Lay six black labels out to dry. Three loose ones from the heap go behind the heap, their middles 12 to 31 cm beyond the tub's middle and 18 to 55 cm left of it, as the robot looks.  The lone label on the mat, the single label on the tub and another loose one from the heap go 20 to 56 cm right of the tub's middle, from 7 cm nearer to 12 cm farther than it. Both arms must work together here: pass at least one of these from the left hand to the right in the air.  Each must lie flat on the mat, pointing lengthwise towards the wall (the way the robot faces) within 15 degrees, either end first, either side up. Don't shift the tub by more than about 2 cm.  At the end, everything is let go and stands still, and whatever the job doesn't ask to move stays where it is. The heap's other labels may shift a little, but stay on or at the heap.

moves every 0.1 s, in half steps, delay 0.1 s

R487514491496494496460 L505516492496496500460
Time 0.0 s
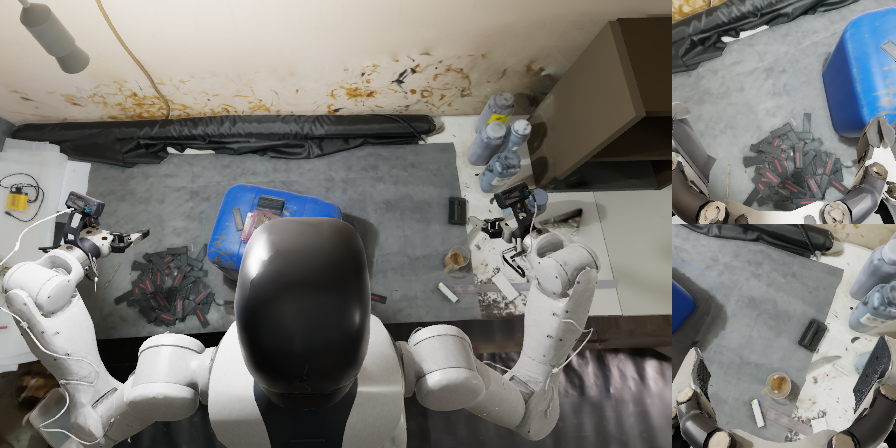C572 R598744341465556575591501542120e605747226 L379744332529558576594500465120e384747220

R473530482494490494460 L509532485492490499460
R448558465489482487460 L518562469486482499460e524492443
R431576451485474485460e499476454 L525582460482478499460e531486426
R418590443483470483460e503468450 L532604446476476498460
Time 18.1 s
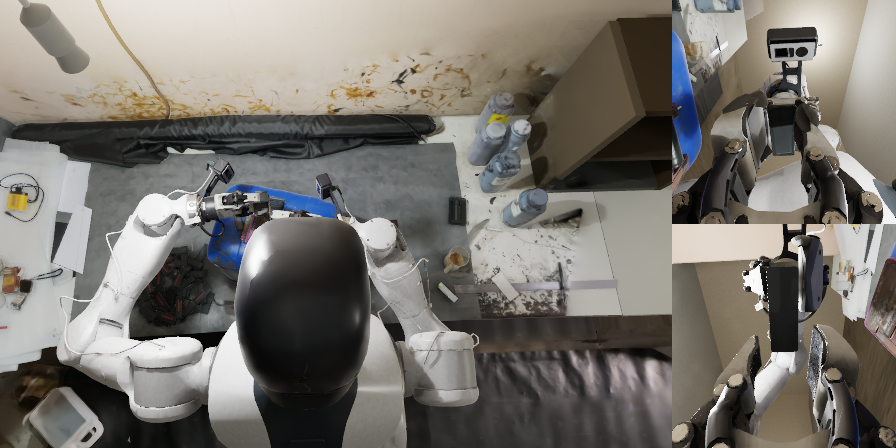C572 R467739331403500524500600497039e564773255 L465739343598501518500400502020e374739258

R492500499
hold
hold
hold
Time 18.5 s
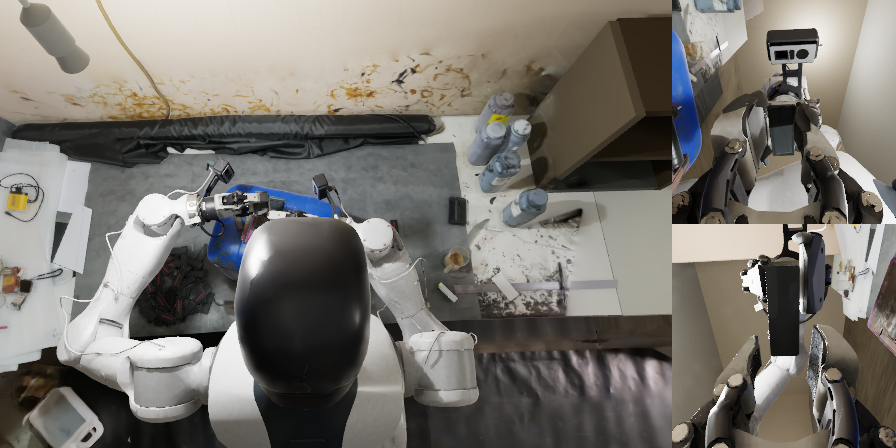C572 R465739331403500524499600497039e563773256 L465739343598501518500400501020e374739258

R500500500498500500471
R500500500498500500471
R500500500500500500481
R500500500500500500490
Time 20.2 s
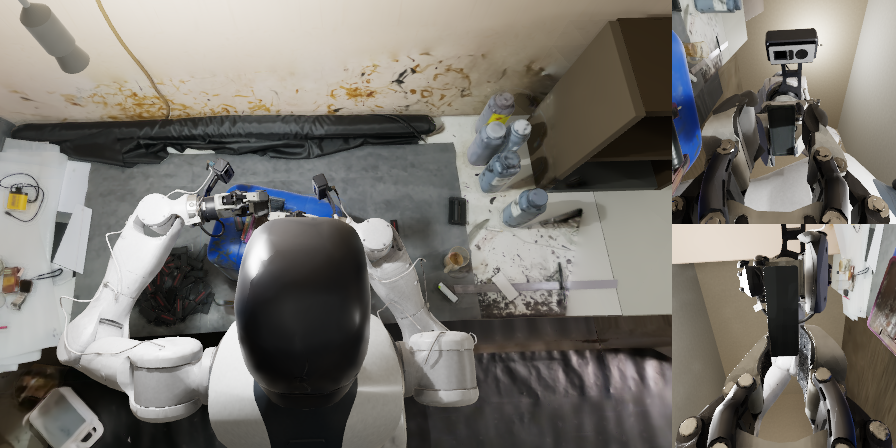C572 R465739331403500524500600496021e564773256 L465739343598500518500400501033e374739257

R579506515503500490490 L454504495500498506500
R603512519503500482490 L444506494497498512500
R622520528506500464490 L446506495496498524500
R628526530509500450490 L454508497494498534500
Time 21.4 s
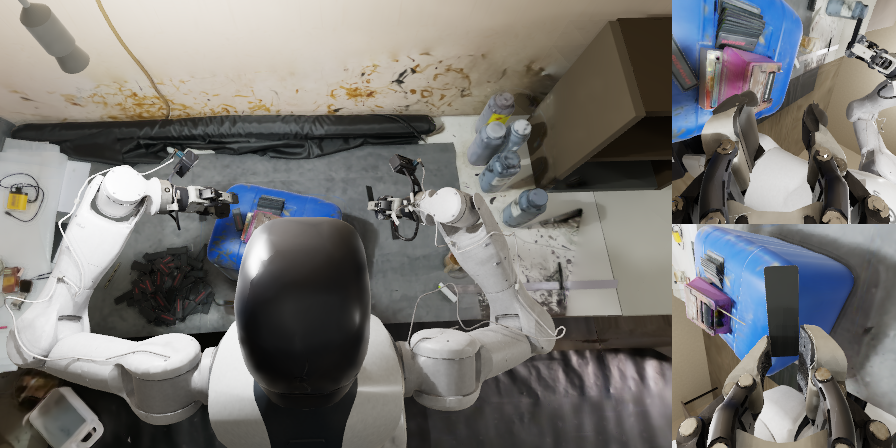C572 R529761346437571530576564511021e609743265 L442744341573566517564425515033e364717260

R546626503503500452490e512480505 L482506501493500544500
R534630500503502454490e499498508 L482510503493500544500
R522636493503502456490 L484518503491500544500
R514634493503500460490 L484524507491498546500
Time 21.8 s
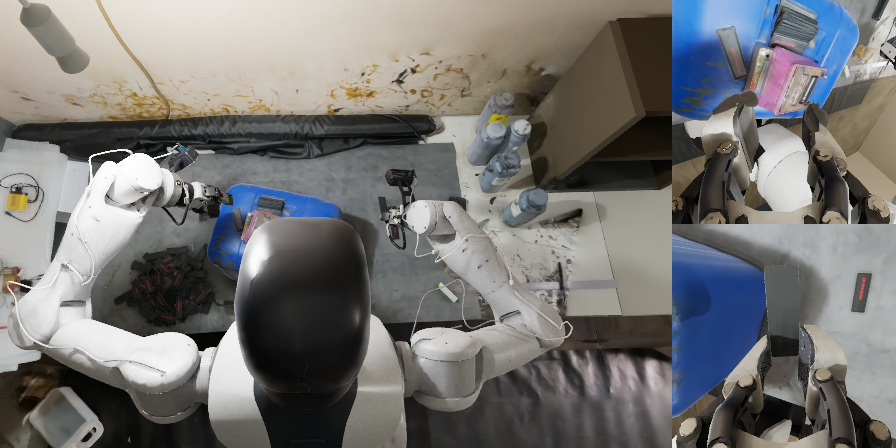C572 R539786348466587535594532512021e610740266 L437748342547587514585451520033e366712269

R509636493502500464490 L487536511489498541500e520454555
R510636495502500468490 L491546511490498537500e523444554
R507634492500500476490 L493564518490496531500
R507632492499502482490e451558489 L501574520490496525500
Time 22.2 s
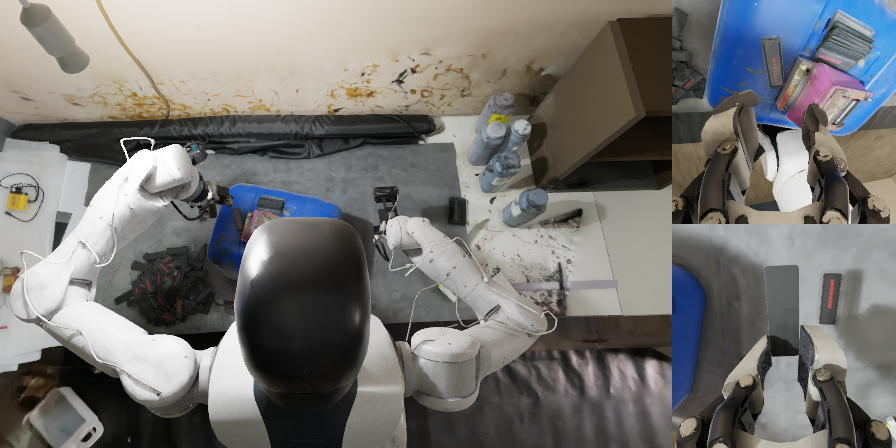C572 R542813348488592538599508512021e604747268 L434756344521597507594478524033e370704280

R503610490497502490490e455552483 L505570516491494513500
R499588486 L505558514495494508500e520446529
R502552496 L497538514499496508500e515468519
R502532496 L497526508500498506500
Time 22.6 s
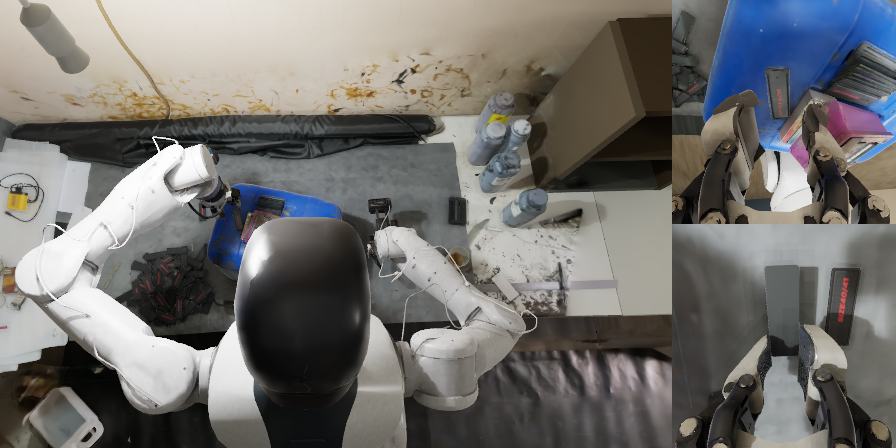C572 R542832347494592538599501511021e597755267 L435769347513599503595486527033e374698287

R500514498 L500512504
R500508496 L500506500
R500504498
R500504498
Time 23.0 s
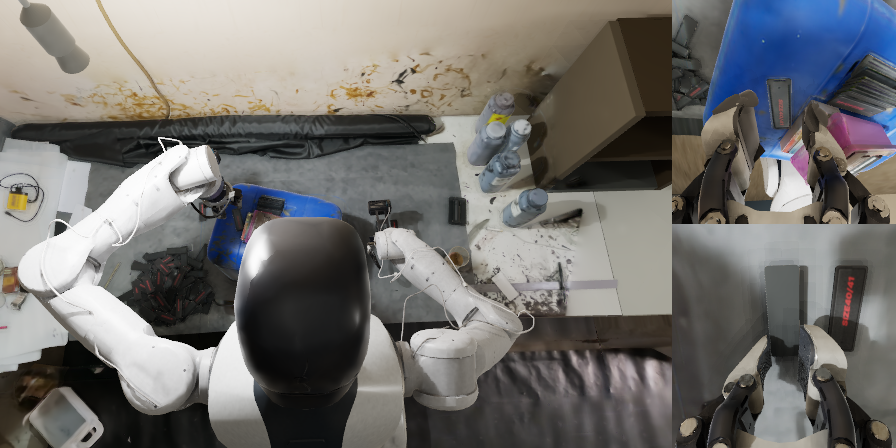C572 R542835347495593537599501511021e596756266 L435771348512599503595488528033e375697288

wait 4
R500500498500500500514 L500516498
R500500498500500500513 L502528498
R500484500500500500510 L504536494
R500466500 L506534496
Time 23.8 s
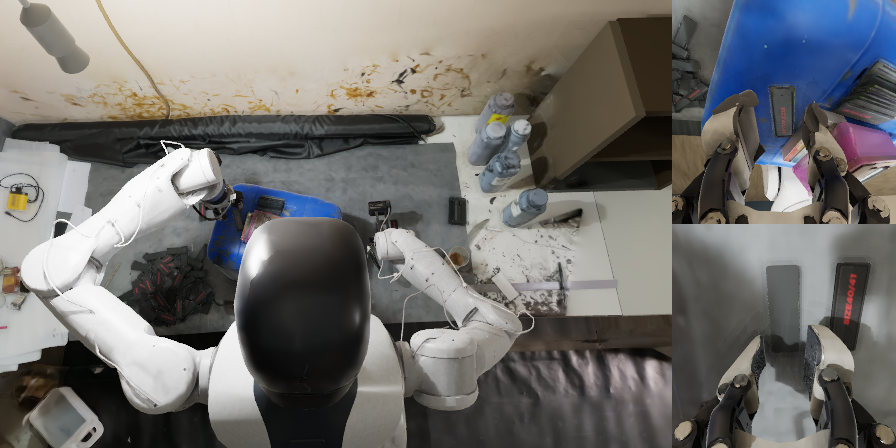C572 R542835347495593537599501511032e596756266 L435775347511599503595488529033e375699288

R503438492 L504524498
R505420484 L504512500
R506422474 L502506502e504490504
R506434464e528484472 L502504500e504486504
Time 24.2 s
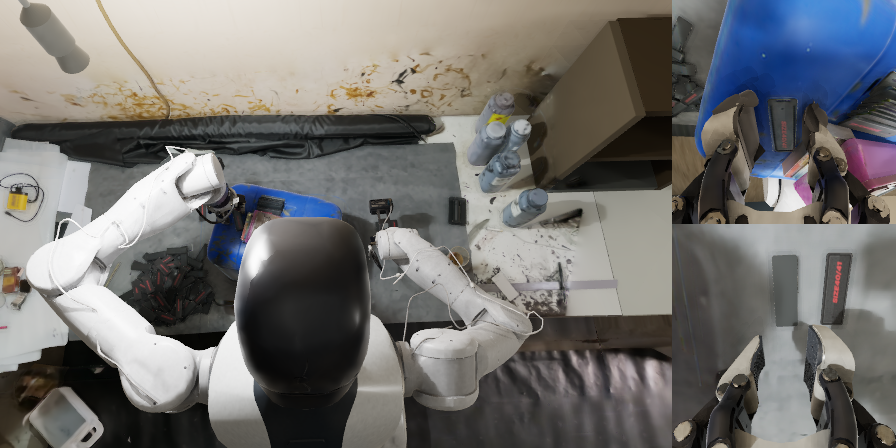C572 R542823344495593537599501511033e600753266 L436779347512599503595488529034e376701288

R506456466e516494469 L498504498
R504474472 L500504498
R505488486 L500504498
R502496494 L498504498
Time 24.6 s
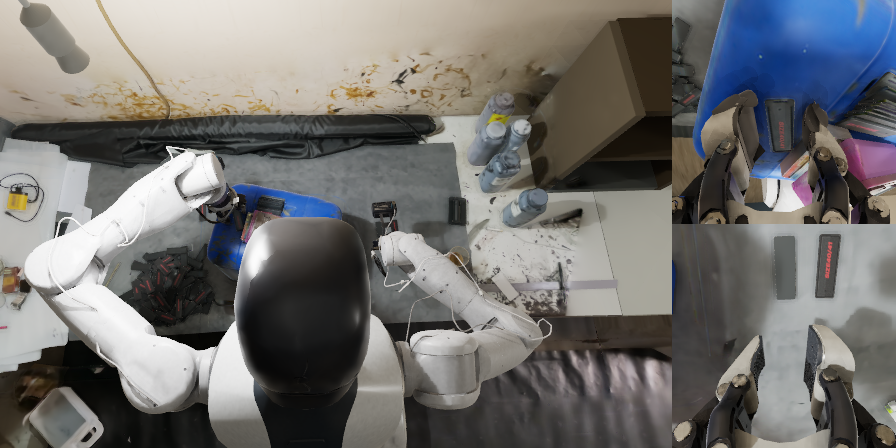C572 R543815338494593537599501511033e604750262 L436779347512599503595488529034e376699289

L498504498
L500504498
L500504498
L500504498
L500504498
L500504498
L500504498
L500504498
L500504498
L500504498
L500504498
L498502498498500500477
L498500498498500500477
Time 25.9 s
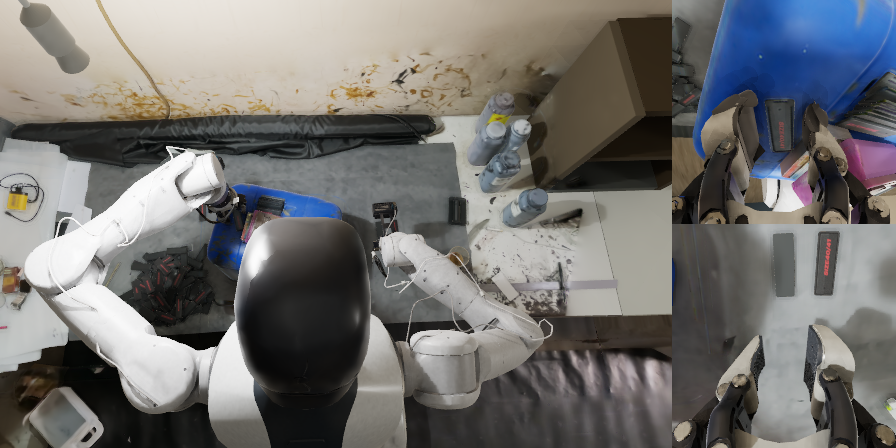C572 R544815338495593537599501511033e604750261 L436779347512599503595488529030e376699289

L500498498498502500485
L502496498500502500492
L500496498500500500492
L500498498500500500492e502488502
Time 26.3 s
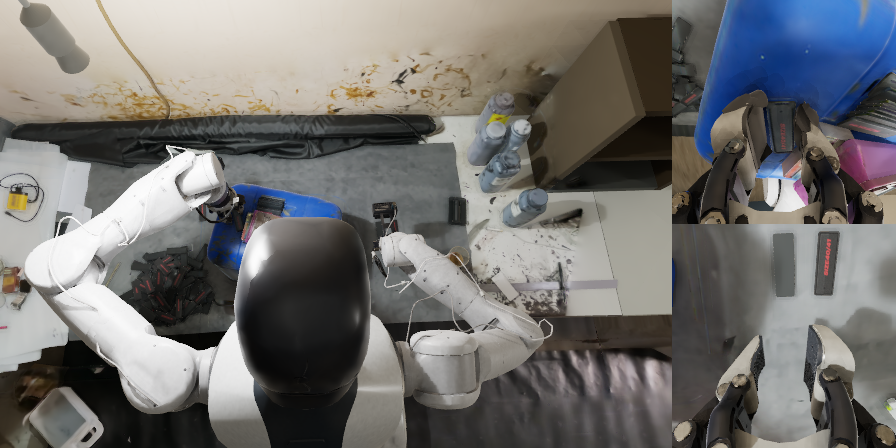C572 R544815338495593537599501511033e604750261 L436779347512599502595488528020e376699289

Le502488502
hold
hold
hold
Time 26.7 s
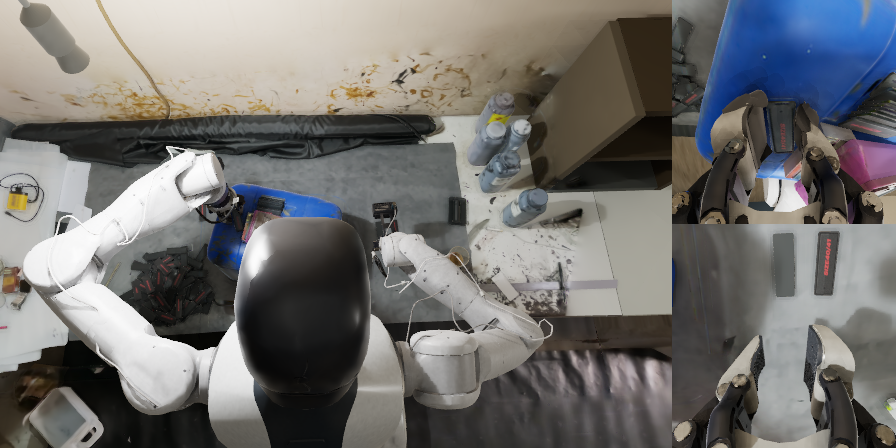C572 R544815338495593537599501511033e604750261 L436779347511599503595488528020e376698289

hold
hold
hold
R496480502500500506506 L498484502
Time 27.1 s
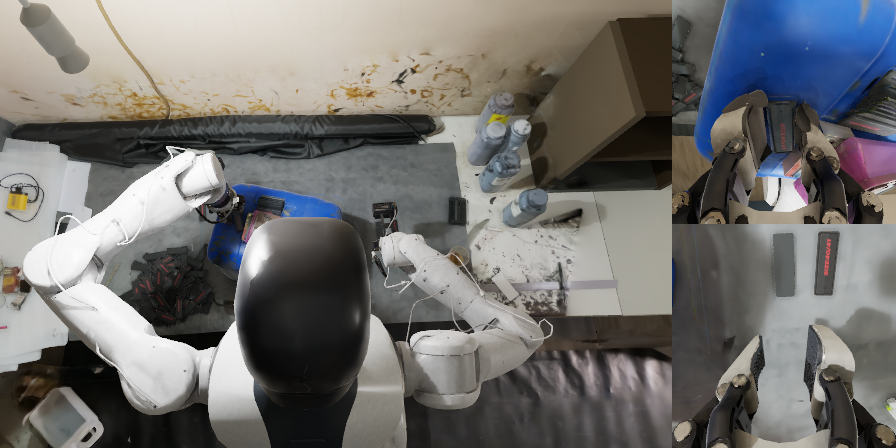C572 R544815338495593537599501511033e604750261 L436779347512599502595488528020e376697289

R492462501499500514506 L496470502
R488428503498498524500 L492444501502500494490
R486406503498498532500 L488428499503500490490
R484384507500500538500 L488416493510502475490
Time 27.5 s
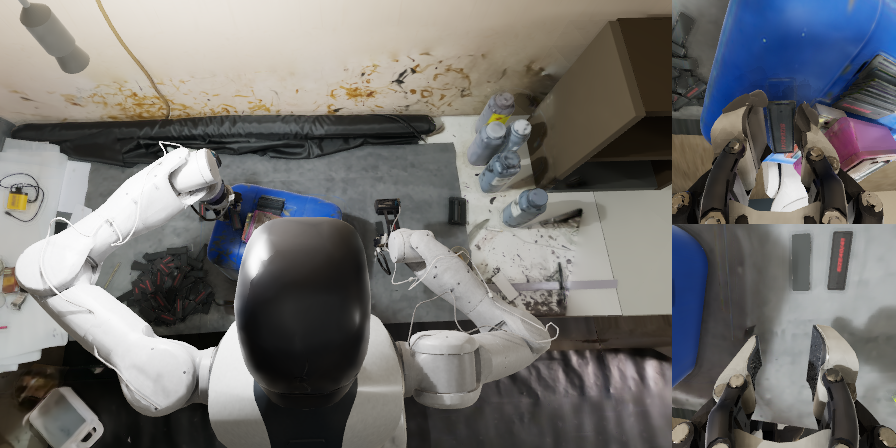C572 R541805337482592534598515511039e607747260 L435772346514599502595486528020e374695286

R480378507497500542500e513488479 L489412487515504461490
R474374506497500544500e503498486 L489424485515502455490
R468374506497500546500 L499438484515504453490
R458378503497500550500 L513454487513502453490
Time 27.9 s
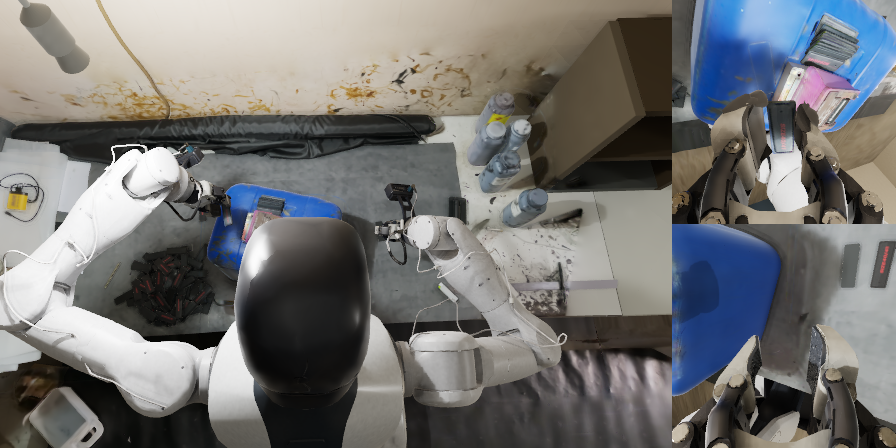C572 R535781337454583531589545511039e609745256 L435755344541591510588457522020e366694272

R450382503495500552500 L523464489511500453490
R438390500495500554500e475528508 L533474492511502453490
R428394501494502558500e467534510 L537478492511502453490
R412416500494502558500 L542482495509500452490
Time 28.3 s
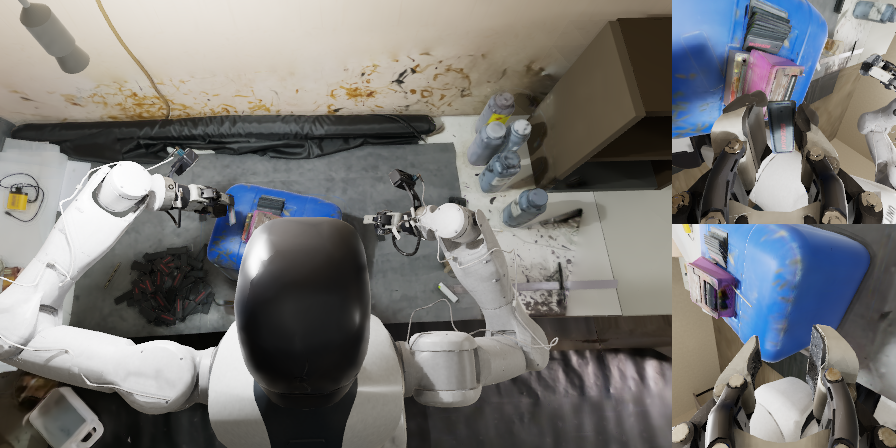C572 R524757336426561527565575508039e604751257 L441747342571569516567428515020e362697262

R398430497494500560500 L546484495509500452490
R384448490492500558500 L551490493509500452490
R379464488492500558500 L553494493507500454490
R373470484493498554500 L555496494505502454490
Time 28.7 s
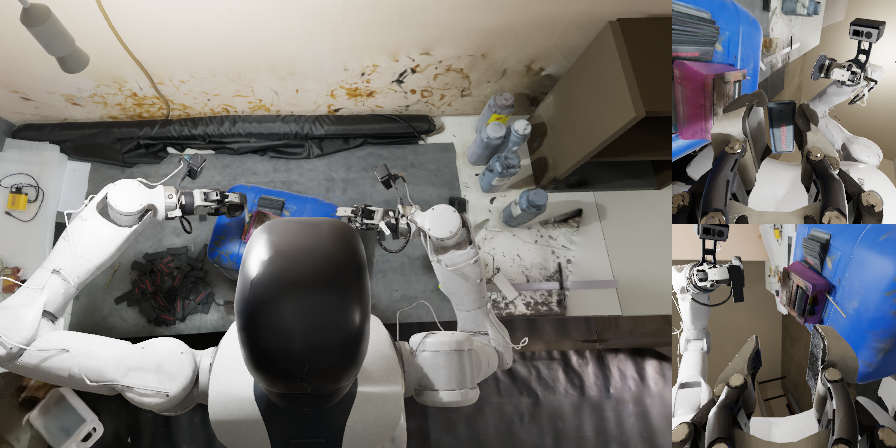C572 R506745335409533526535594505039e592762257 L450742342588542520542409508020e361699259

R375474484491498550500 L554498496507502454490
R389482485494498534500 L544502499504500462490
R401492486495500520500 L538504498502500470490e513542523
R433496490497500510500 L526502500501500480490e509534515
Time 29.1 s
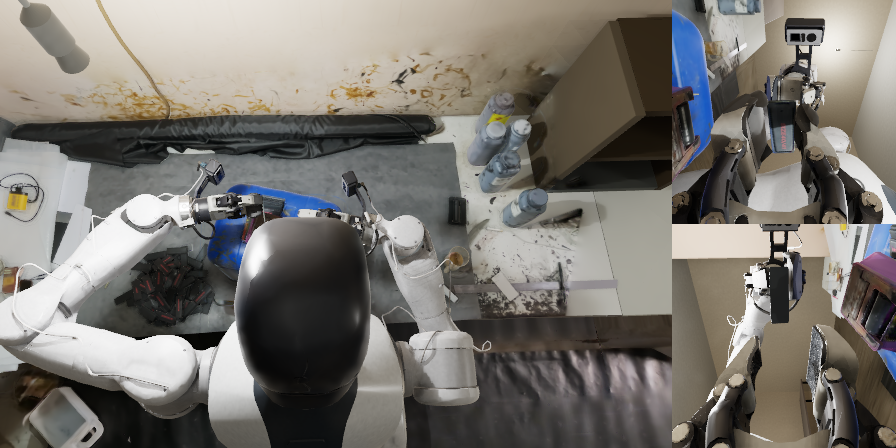C572 R480739332403502524502600501039e571772253 L462739341597509521509400502020e363705264

R454498491 L516502501501500486490
R480502501 L506500502503500492490
R492500501
hold
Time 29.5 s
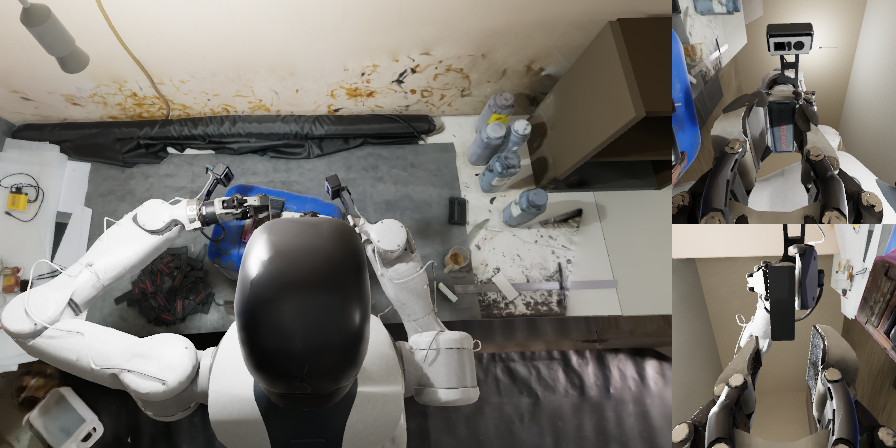C572 R472739331403499523499600500039e566773252 L465739341598500520500400500020e364709266

hold
hold
hold
hold
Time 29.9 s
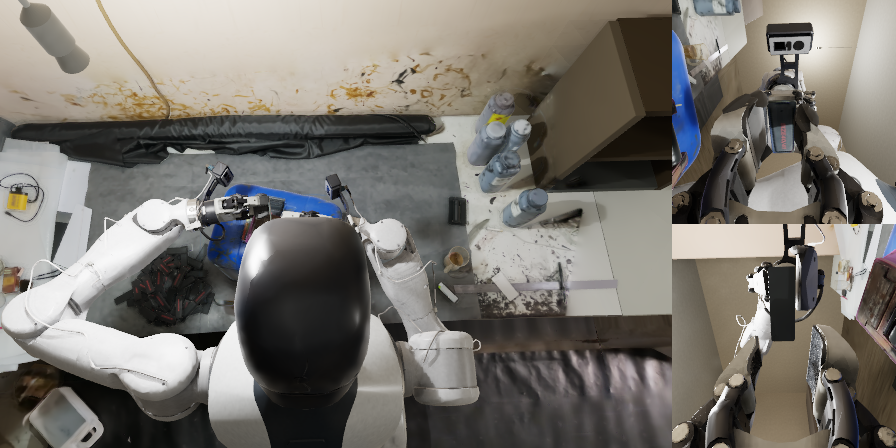C572 R472739331403499524499600500039e565773253 L465739341598500520500400500020e364709266

hold
R486498499
R472496496496500498500
R468496494
R470494494
R478496497
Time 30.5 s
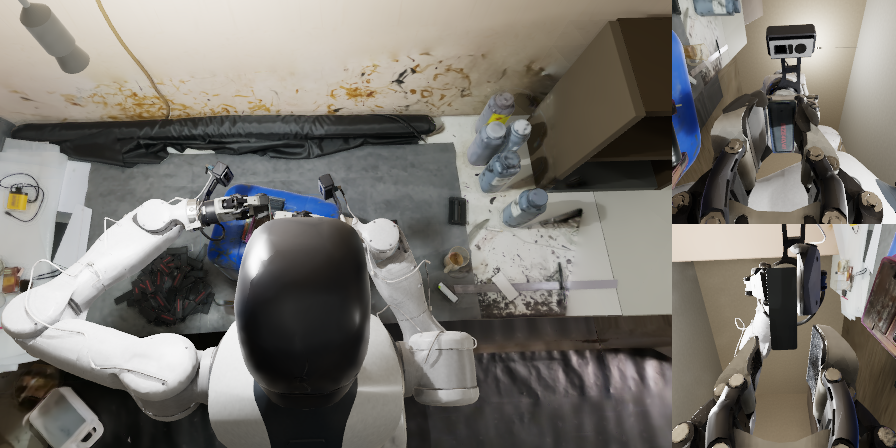C572 R467739331403500524500600498039e563773254 L465739341598500520500400500020e364709266

R484500497
R492502499
hold
hold
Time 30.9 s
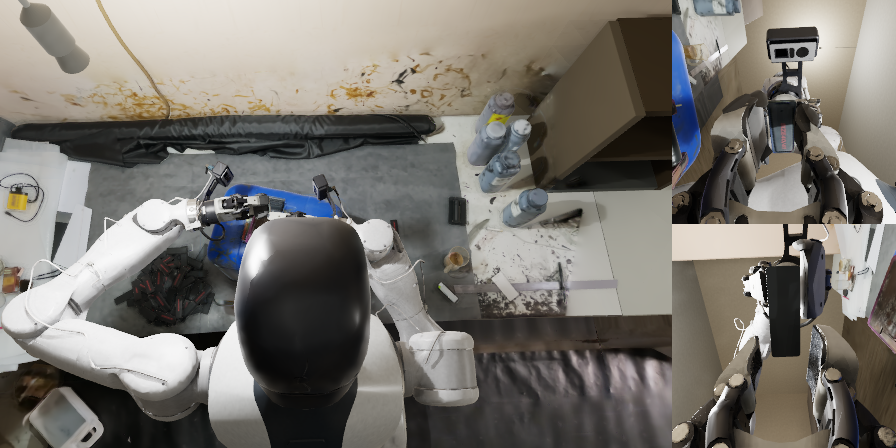C572 R465739330403500524500600498039e561774254 L465739341598500520500400500020e364709266

hold
R500500500498502500471
R500500500498502500471
R500498496500500500481
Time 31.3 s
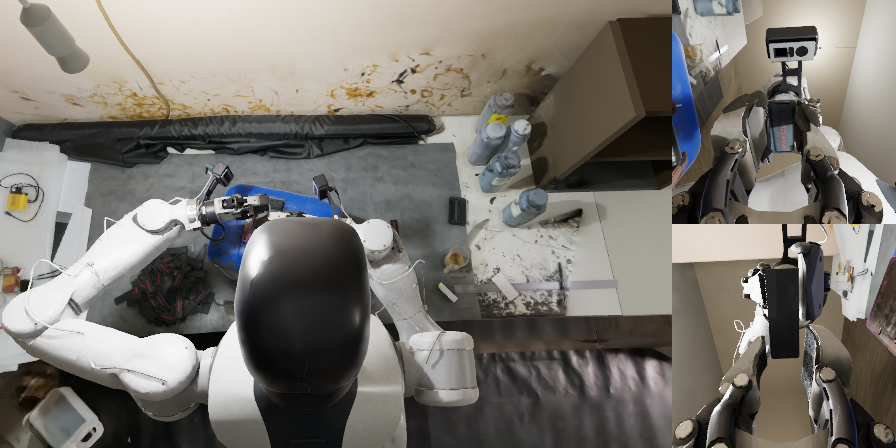C572 R465739331403501525500600498025e561774254 L465739341598500520500400500020e364709266

R500498496500500502490
R500498498500500502490
R500498498498500500490
hold
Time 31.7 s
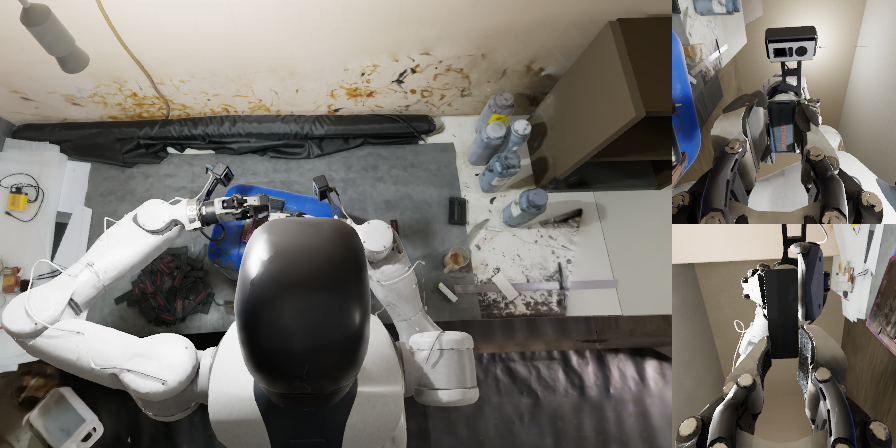C572 R465739330403500525500600497022e561774254 L465739341598500520500400500020e364709266

hold
hold
hold
L500500502500500500516
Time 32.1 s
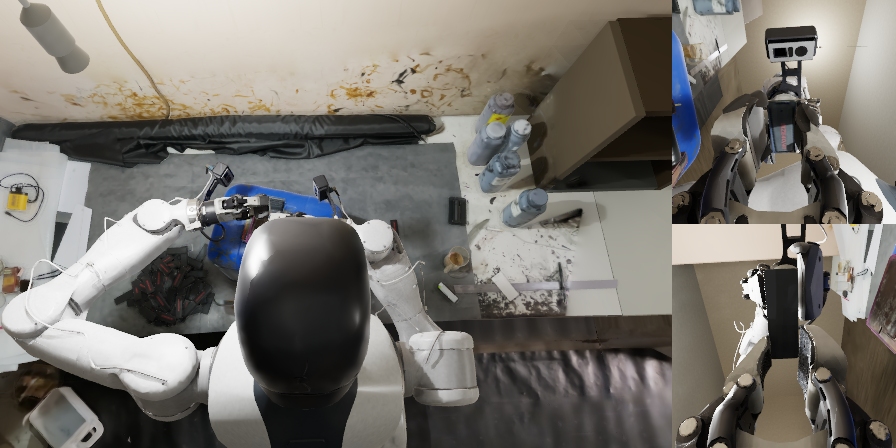C572 R465739330403501525500600497022e561774254 L465739341598500520500400500020e364709266

L500500502500500500516
L500500500500500500512
R500504502
R500504502
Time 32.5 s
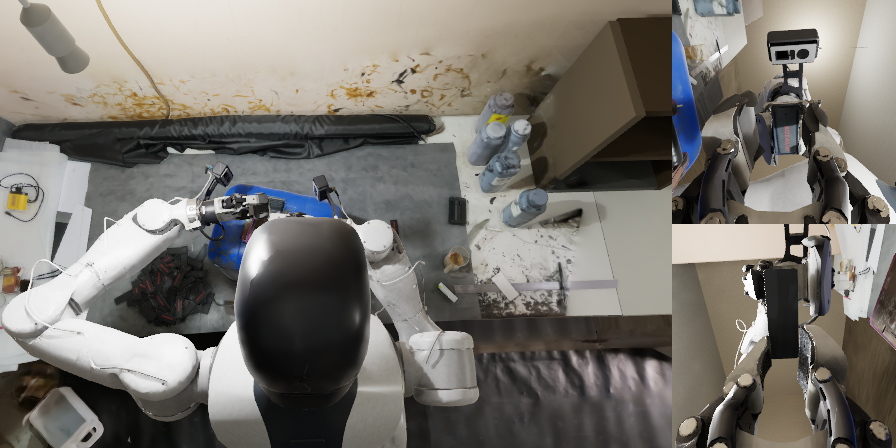C572 R465738330403500525499600497022e561774254 L465739341598500521500400500033e364709266

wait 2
R520502505 L482500497
R540502507 L462500494
R575506515503500492490 L429506489501498508500
R599510518505500482490 L409510482503498514500
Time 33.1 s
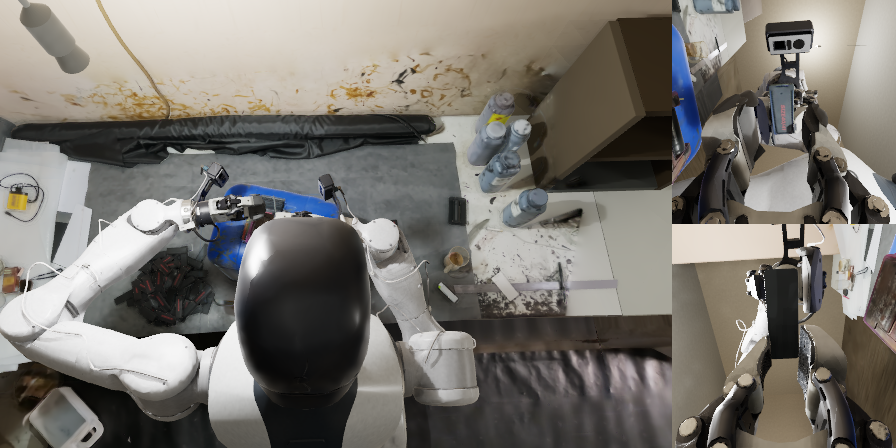C572 R470739331403501524500600497022e565773254 L460739340598500520500400500033e363707263

R618518530508502464490 L392516471510494531500
R624524534511502451490 L386522461515494543500
R628524538514502445490 L385520454517494547500
R630524536512500443490 L387520453519494549500
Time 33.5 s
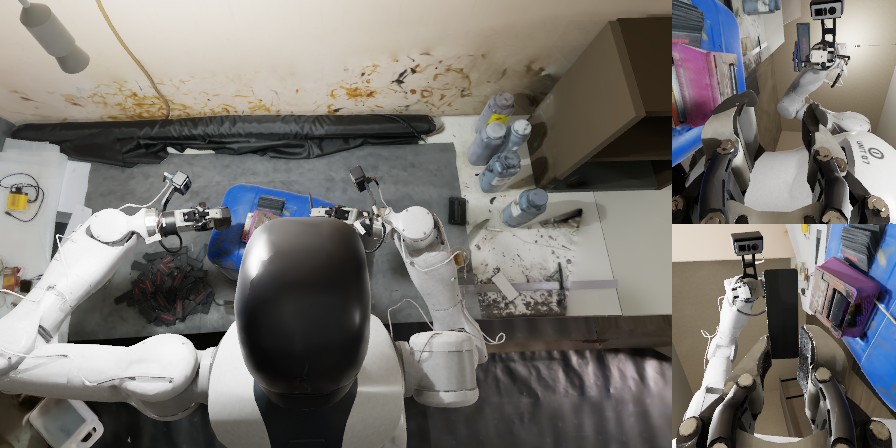C572 R492744335406526524527596501022e582766259 L439744333595522523524403493033e360699249

R624536536512500441490 L387524453519496549500
R622548536512502439490 L391528451517498549500
R604572527510500439490 L399542449517502551500
R591588524510500439490 L407554448519504553500e520446443
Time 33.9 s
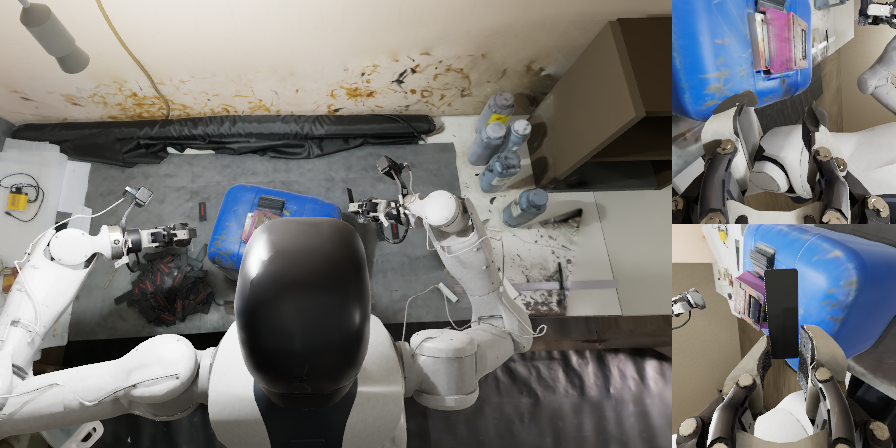C572 R516753342425560527564577508022e601751266 L416751323581551529557420482033e360690232

R565608514508500444490 L425572449519510551500e519448461
R548618509507500446490e524464508 L438592442513514553500
R526628502505500452490e505486512 L462602443509518549500
R514628499505502456490 L475608446509522547500
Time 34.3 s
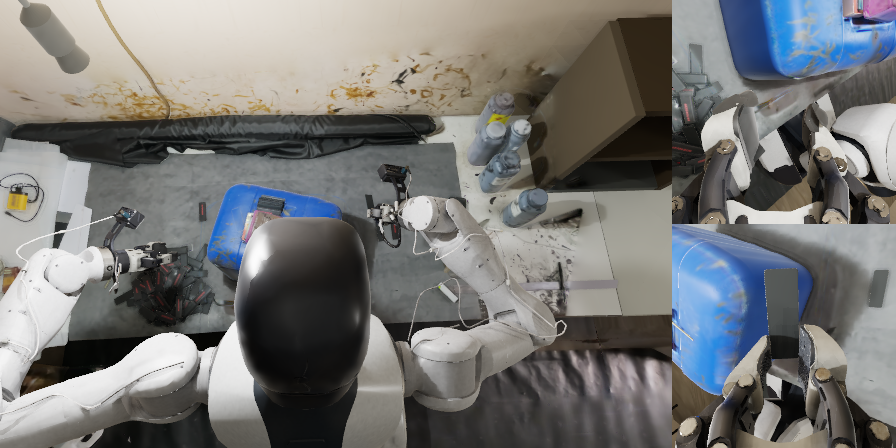C572 R528772345450581532586549511022e608742268 L401764315561572532579448469033e363683223

R502630494503502460490 L493614449505526540500
R496630494502500462490 L505618452504526538500
R496630494502500466490 L511620455504524536500
R496632494502500470490 L513620455504524534500
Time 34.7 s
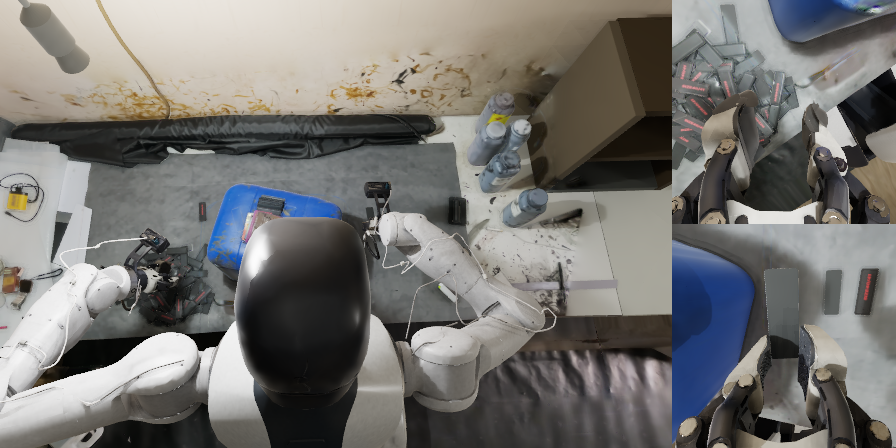C572 R531801345480591536598517511022e603747272 L396790305536589529585482450033e362684226

R498628494501500478490e447558489 L513622457500522530500e484538561
R498624494501500484490e443562476 L513622461500520526500e486552567
R497606490497502492490 L508610468499514518500
R499582492 L506598476497508510500
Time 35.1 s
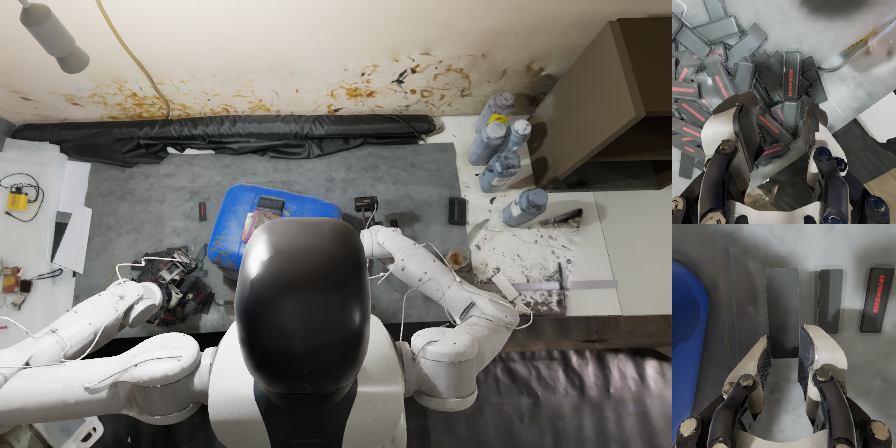C572 R531825345494592538599502511022e594756271 L398814299520594528578502437033e359692237

R500548498 L501568486
R502530496e483518481 L499546490
R500512500e489514485 L496522496
R500506496 L498508496
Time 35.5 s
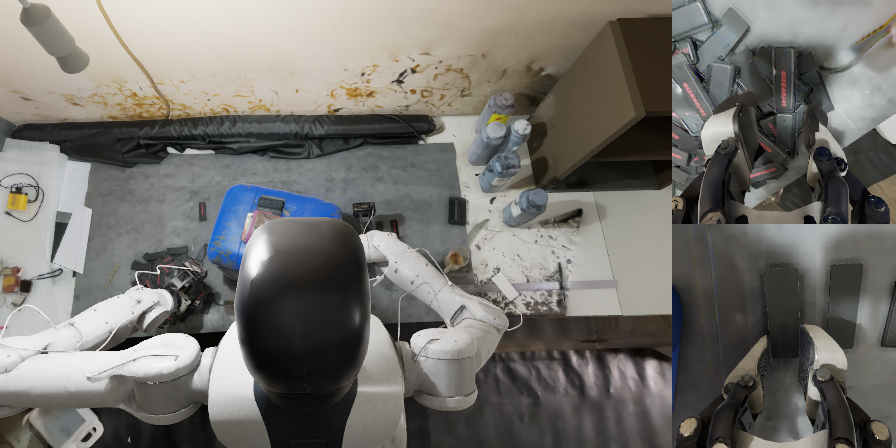C572 R531834345495592538599501511022e590760269 L398826297518595527576504435033e359700243

L498502498
L498502498
L498502498
L498502496
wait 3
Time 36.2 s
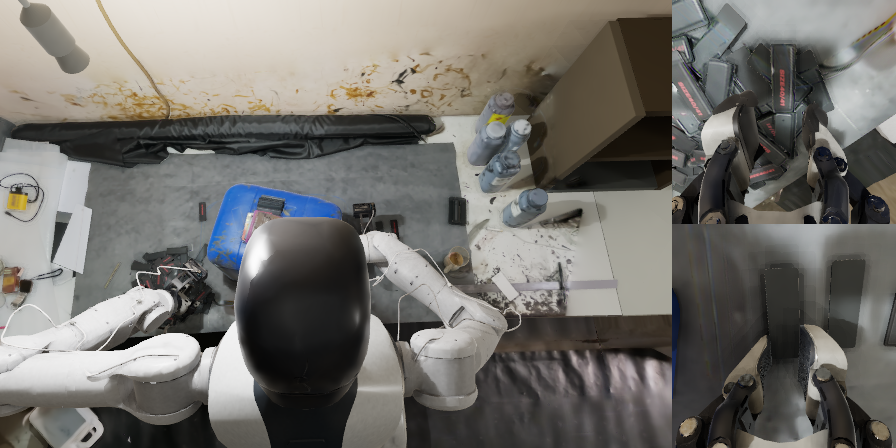C572 R531835345495593537599501510022e589761268 L398827296518595527576504435033e359701244

hold
R498500500500500500514 L502514502500500504500
R500500500500500500513 L504528504498500506500
R500484500500500500509 L506538500
R500468500 L502540500496500504500
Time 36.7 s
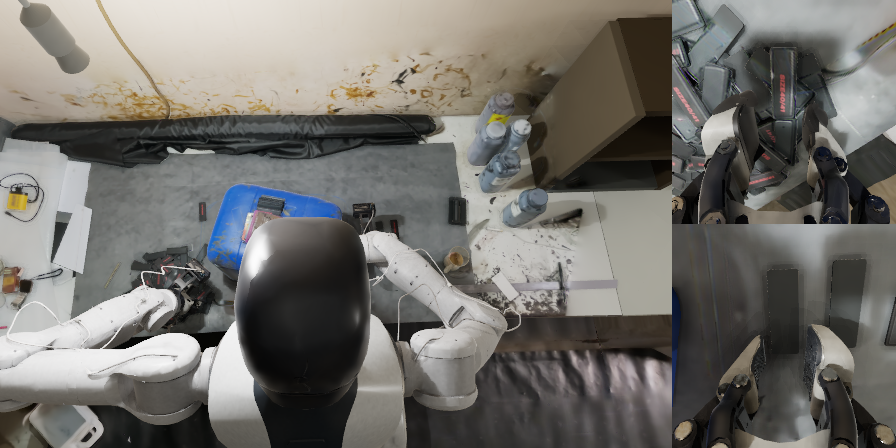C572 R530834344495593537599501510032e589760268 L398830297516595526576505435033e359703245

R502440494e515494491 L500528500
R503422484e521490487 L502514500
R504426470 L498508500
R506436462 L500508498
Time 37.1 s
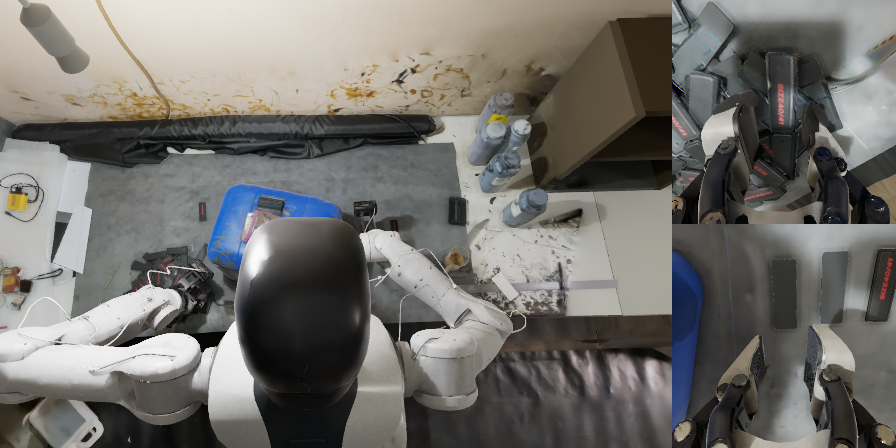C572 R531823342495593537599501510033e592759267 L399835297514596525576505435033e360707248

R506458466 L500504500
R503472478
R503488488e501504486
R502496496e497508488
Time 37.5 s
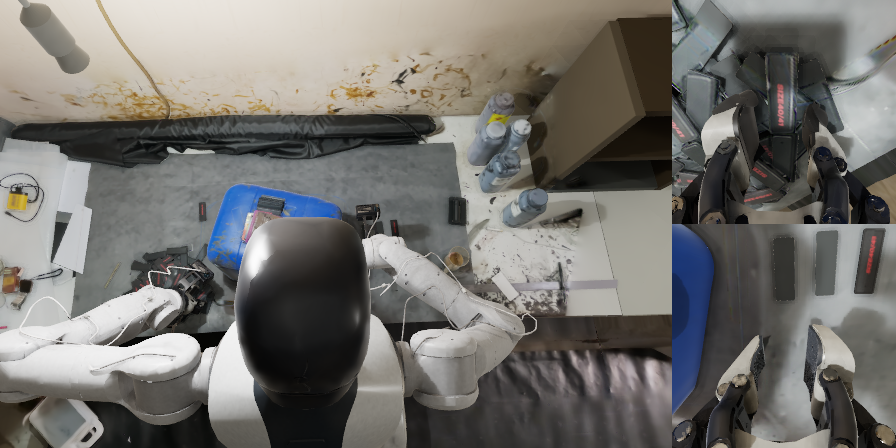C572 R532815336495593537599501510033e597756265 L398835297514596525576505435033e360708248

hold
hold
hold
L500500500500500500477
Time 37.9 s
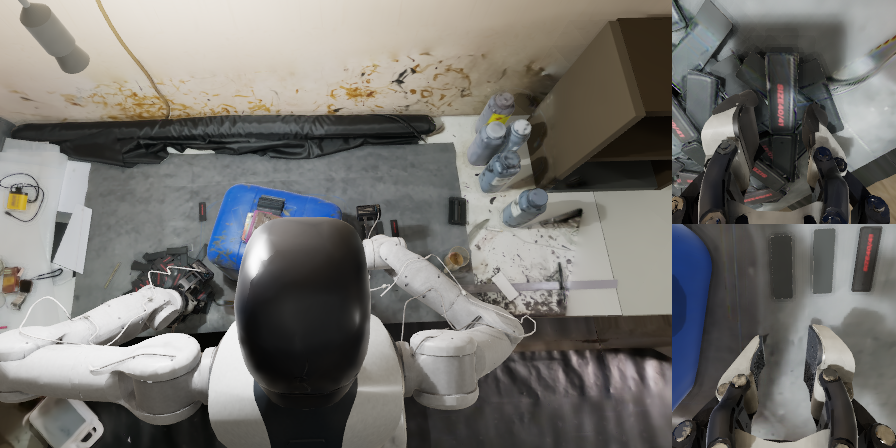C572 R532815336495593537599501510033e596757264 L398835297514596525576505435033e360708248

L500500500500500500477
L500498498500500500485
L502496496500500500492
L502498496500500500492
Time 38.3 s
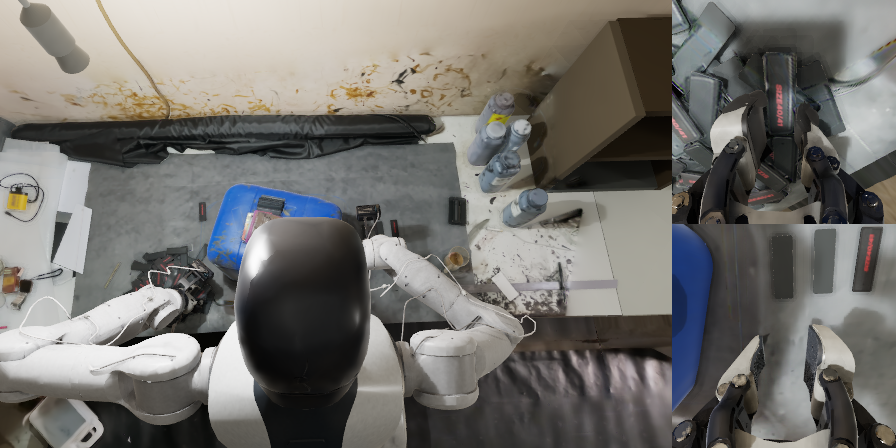C572 R532815336495593537599501510033e596757264 L399835297514596525576506435020e360708248

L500498500500500500492
hold
hold
L500478500
L500460500
